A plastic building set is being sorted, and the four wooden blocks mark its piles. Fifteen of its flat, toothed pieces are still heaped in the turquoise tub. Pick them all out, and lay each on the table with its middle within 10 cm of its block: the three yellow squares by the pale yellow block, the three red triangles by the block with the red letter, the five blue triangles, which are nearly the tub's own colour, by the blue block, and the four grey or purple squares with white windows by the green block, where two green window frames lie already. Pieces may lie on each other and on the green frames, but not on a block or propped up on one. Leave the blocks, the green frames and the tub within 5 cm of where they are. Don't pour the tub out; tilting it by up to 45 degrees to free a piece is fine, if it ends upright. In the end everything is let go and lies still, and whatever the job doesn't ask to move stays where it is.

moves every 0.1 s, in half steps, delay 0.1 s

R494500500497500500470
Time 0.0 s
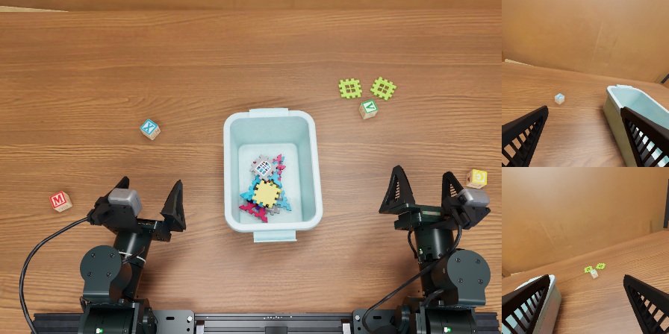C570 R569670311500501600595531500097 L453679311518513598597480485098

R489500500493498498470
R460500499476496495486
R438490498462496489500
R414472496449498485500
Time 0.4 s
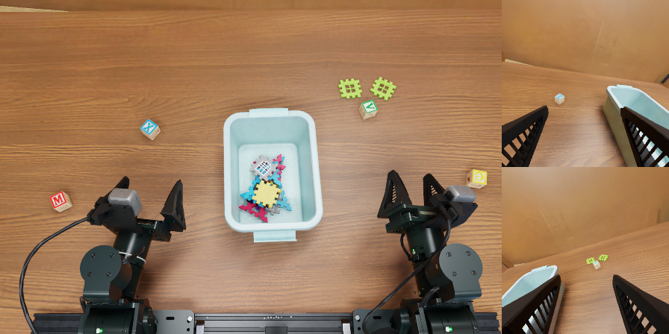C570 R562675311492515599595530503068 L453679311518513598597480485098

R414464499444508482500
R414464505440514480500
R411460511442516483500
R395458514444514490500
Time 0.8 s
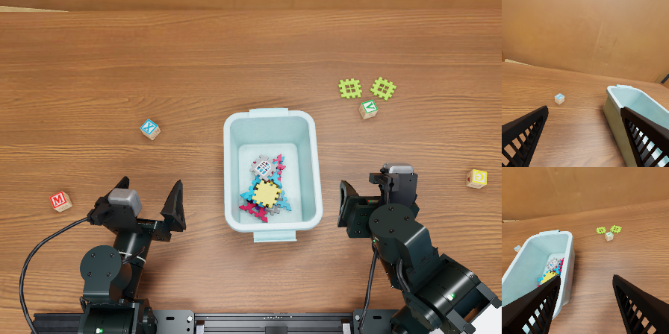C570 R543677308490558580599512504068 L453679311518513598597480485098

R378460514442510497500
R370480511442506500500
R363500507439502503500
R377514501446498504500
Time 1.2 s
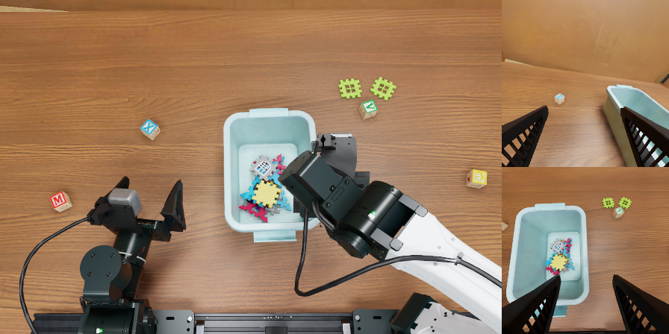C570 R523677309504588547600496499068 L453679311518513598597480485098

R394522499453498506500
R427512495470498509500
R449502496484498510500
R469492496493498507500
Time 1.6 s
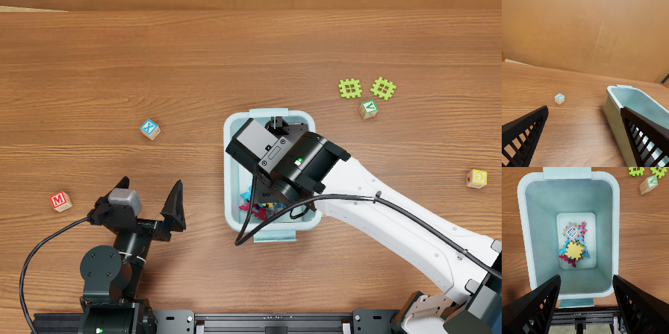C570 R512681309503596528600496500068 L453679311518513598597480485098

R479490501
R483492502
R486492502
R487492504
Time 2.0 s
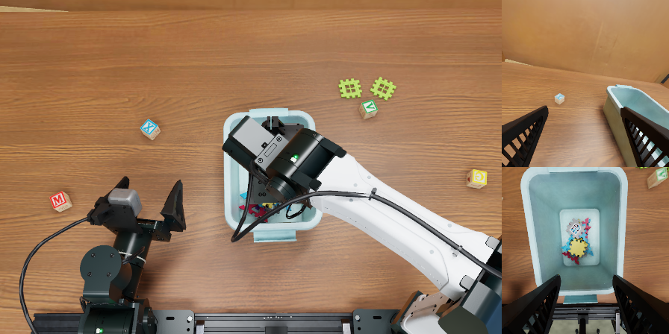C570 R510681308502597525600498500068 L453679311518513598597480485098

R487492504
R490494504
R494496503
R497498503
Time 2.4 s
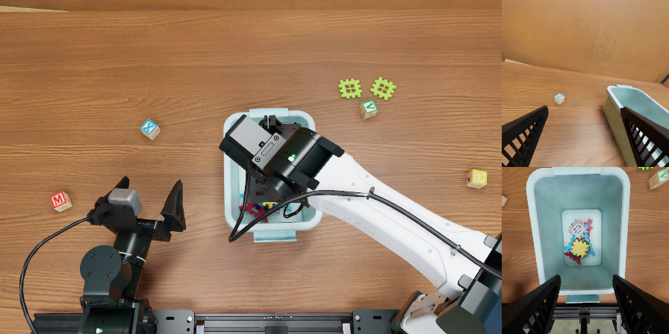C570 R509680309501597526600499501068 L453679311518513598597480485098

hold
hold
hold
hold
R500504503500504500487
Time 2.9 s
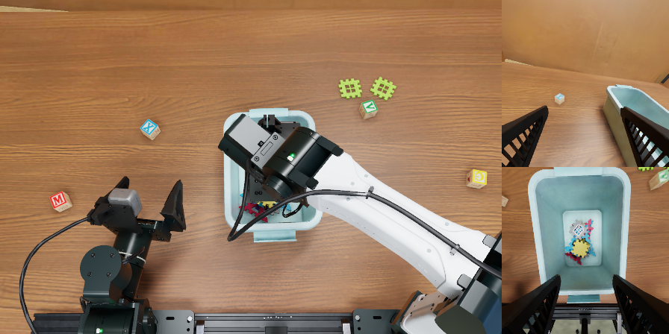C570 R509680309501597526600499501068 L453679311518513598597480485098

R498512507499510501487
R501546513496526501494
R505576517490540501500
R505600523489550503500
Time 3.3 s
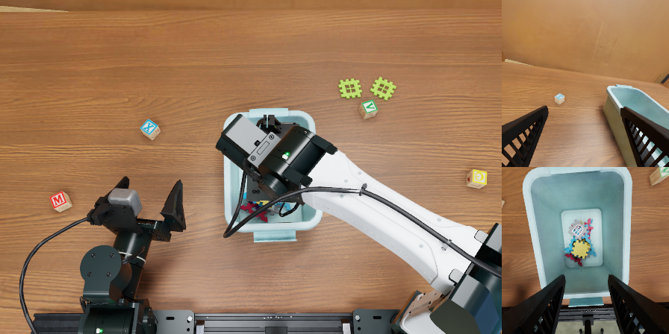C570 R507683310502597525600500495056 L453679311518513598597480485098

R511616520484552501500
R512606513489542503500
R513592505491530503500
R513566499496518501500
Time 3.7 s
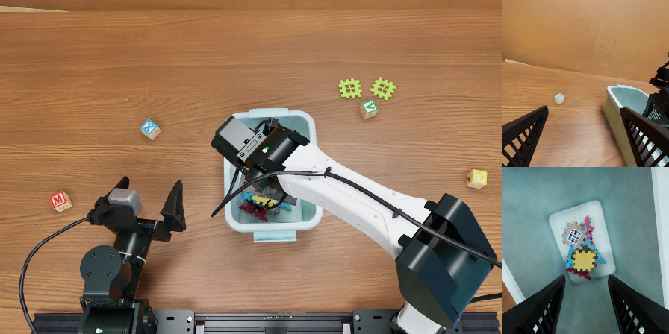C570 R506700314504598520596502472056 L453679311518513598597480485098

R513552499497512500500
R511534500497508500500
R511524500
R513518499
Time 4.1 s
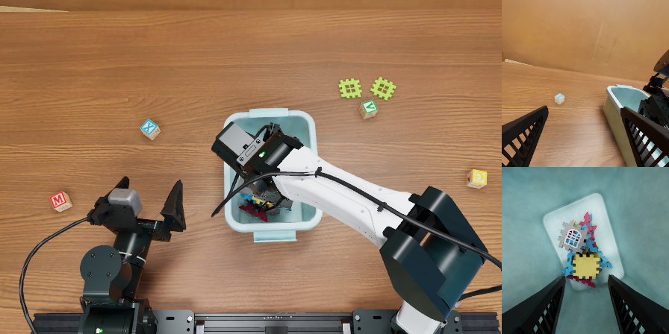C570 R505704315504598520595503468056 L453679311518513598597480485098

R513516499
R513514499
R513514499
R513514499
R513514499
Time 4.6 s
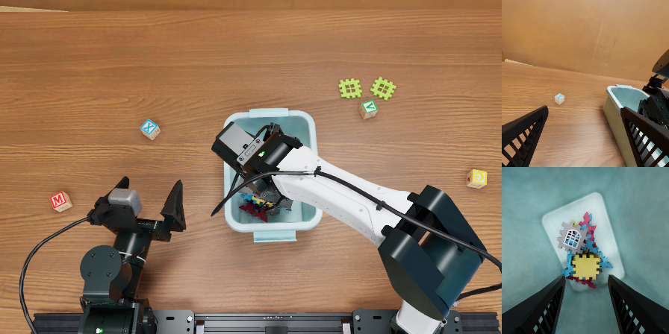C570 R505705315504598520595503468056 L453679311518513598597480485098

R510510496
R506506497
R501504499
hold
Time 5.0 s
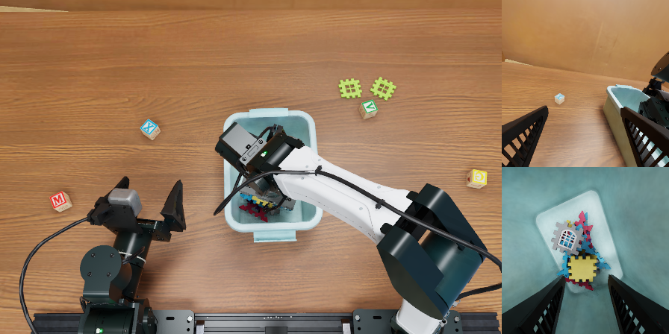C570 R507706315505598519594502467056 L453679311518513598597480485098

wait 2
R486506505498500504500
R470514509497500506500
R479532504496500504500
R486540500497500503500
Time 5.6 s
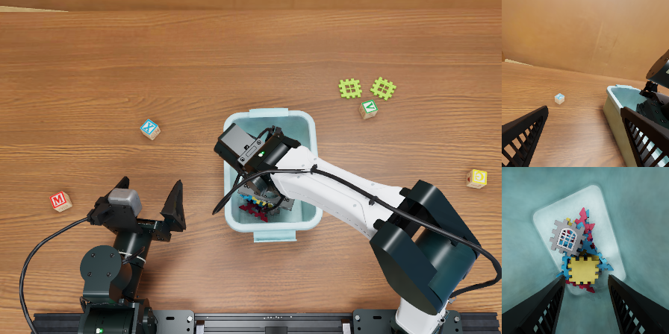C570 R505711315504599516594501467056 L453680311518513598597480485098

R493530498
R502528493
R500514494
R497504497
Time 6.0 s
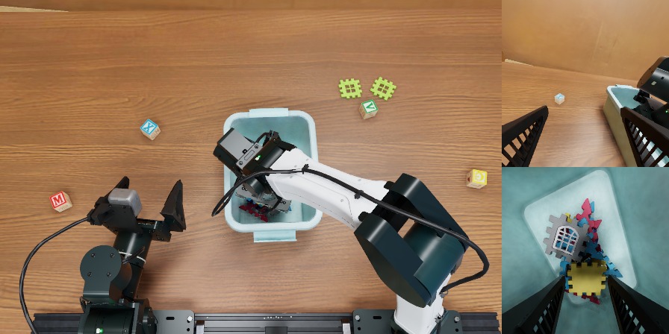C570 R505715315504599516594502467056 L453680311518513598597480485098

hold
hold
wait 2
R497498500500500500482
R499500501500500500482
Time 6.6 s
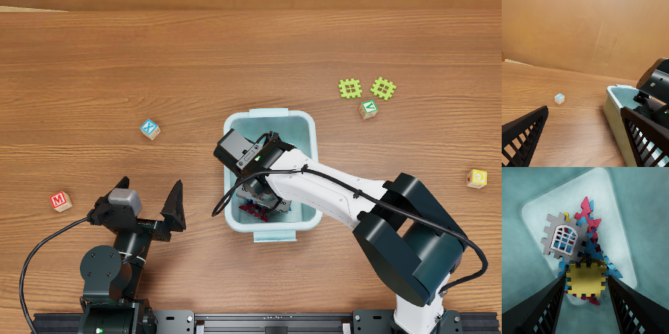C570 R505715315504599516594502466046 L453680311518513598597480485098

R499498501500500500492
R499500501500500500495
R499500501500500500495
R499498501500500500495
R493486507503500503505
R486472514504500504500
R487466515504500504500
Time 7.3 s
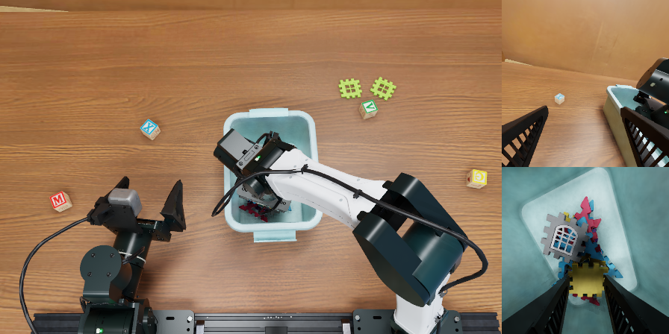C570 R504715315503599516594502466044 L453680311518513598597480485098

R487464515506500506500
R500444508
R504420507
R489386491501500504500
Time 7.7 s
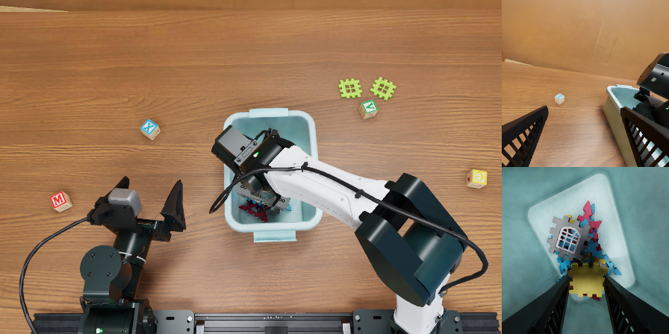C570 R505712314506599514594499466044 L453680311518513598597480485098

R474360478503500506500
R462366472503500509500
R458386465503498509500
R469420477503500509500
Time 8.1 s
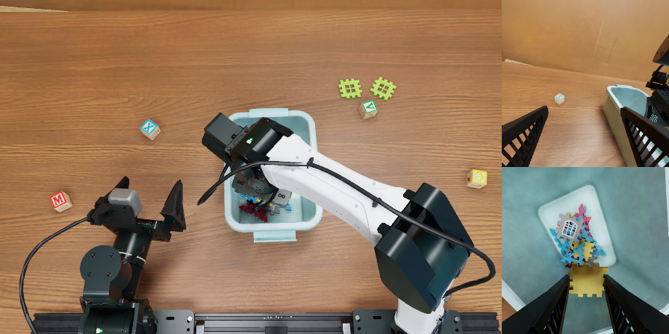C570 R503695310509599509594494466044 L453680311518513598597480485098

R482444490505502509500
R490460498505502509500
R493466498507500507500
R492468500507498507500
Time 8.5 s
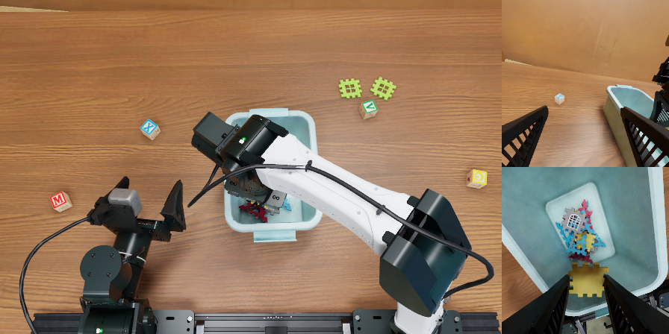C570 R502692309509599509594495465044 L453680311518513598597480485098

R492468500507498507500
R492468500507498507500
R492468500507498507500
R493468498507498507500
R497474500506500506500
R500486500
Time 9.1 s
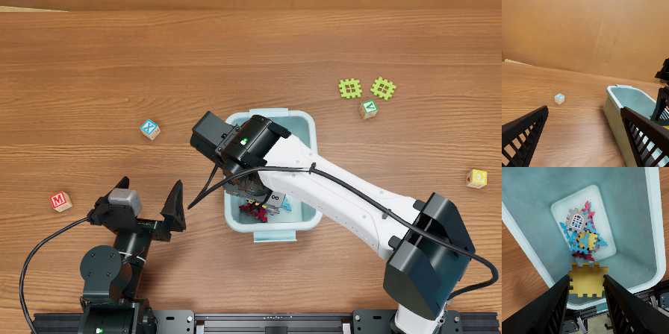C570 R500688309505599512594499466044 L453680311518513598597480485098

hold
R503504500
R503504500
R503504500
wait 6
R510496502 L504500502497504503460
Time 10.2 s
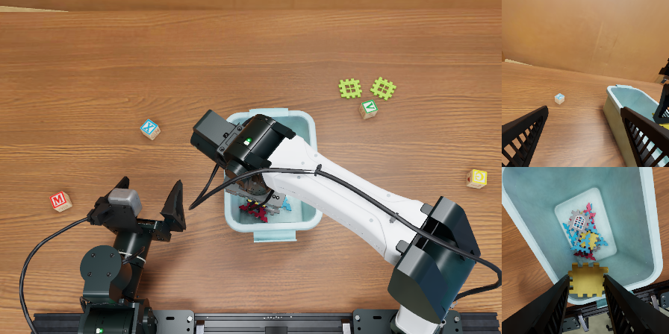C570 R500688309505599512594500466044 L453680311518513598597480485098

R518486502499502499500 L508500500496506504460
R556486510500512500500 L530500502484522518474
R590484519501518501500 L549494503477536531492
R635488526501528501500 L573486505469554543500
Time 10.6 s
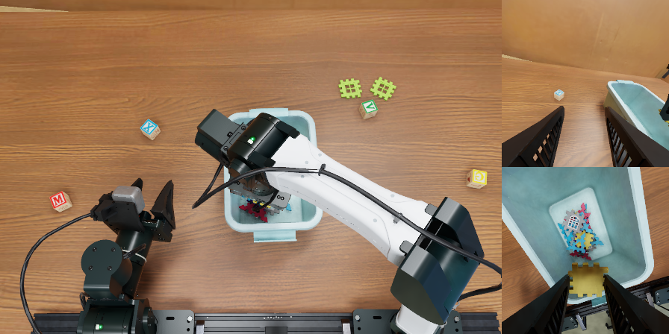C570 R505687308507599511593498463044 L454682311521521595597482483053

R658494526501530501500 L589480504468566550500
R665502525500528500500 L595478504469574554500
R662504525501526501500 L593476505470576556500
R661508524500524500500 L590474508472576554500
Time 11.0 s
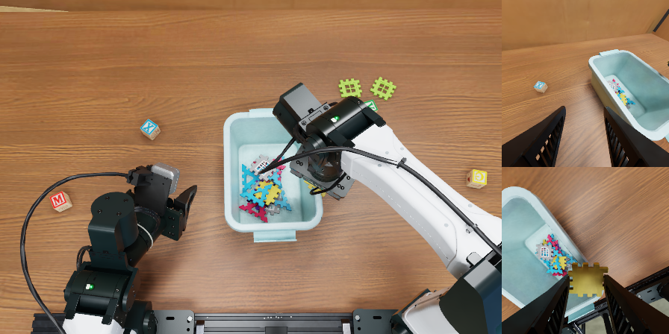C570 R536684314509599510581498441044 L468684311541558570588497452051

R659508522499524501500 L590474511472576552500
R659524522499522501500 L589474515473576550500
R656540522499520501500 L586478518475574549500
R655578518497518503500 L583496520475572549500
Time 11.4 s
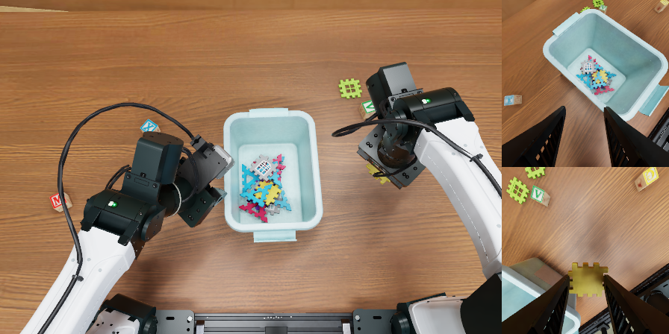C570 R561685318512599510568499427044 L481684310543583536565500424051

R654606516496518504500 L580516523473572547500
R643630511490516504500 L574556520473568545500
R629642505487514507500 L570580522475564540500
R591632497488508508500 L553588515481552532500
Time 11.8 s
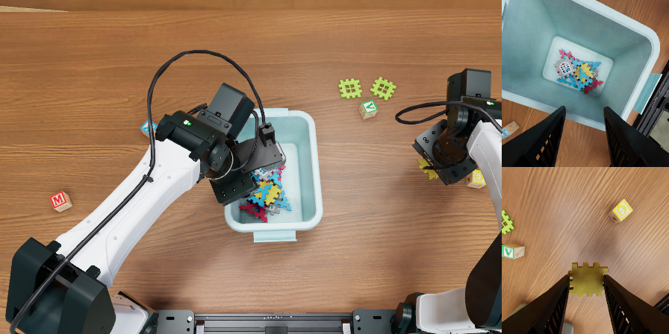C570 R589700324514598511554501416044 L494690312526597503534493406051

R560620493491504508500 L538588514485540522500
R524596491491498508500 L518568508494524511500
R503578489491496508500 L510554504497514506500
R493554487494496508500 L508530506501510501500
